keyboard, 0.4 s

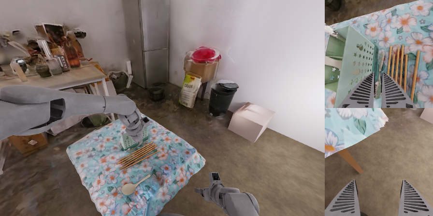R 263 845 396, 1 86 51, 100 0 -3, 119. L -156 643 596, -5 92 40, 68 32 -66, 18. Base. Camera 721, 0 54 84, 100 0 0

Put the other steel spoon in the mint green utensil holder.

L> f6 w1 k2 e1 j2
